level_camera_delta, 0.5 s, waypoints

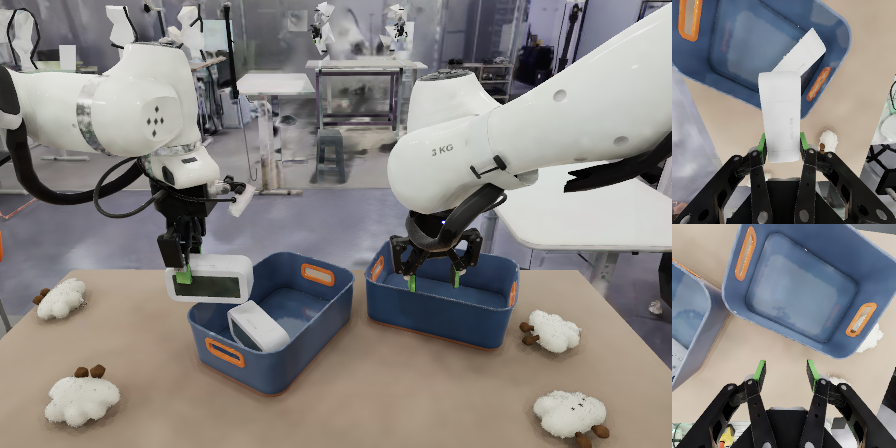R 162 413 634, 6 99 13, 100 -7 7, 62. L -243 388 643, 0 100 0, -4 0 -100, 47. Camera 556, 0 43 90, 100 0 0

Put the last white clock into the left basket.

R667504513512540503499 L623498563499499500460
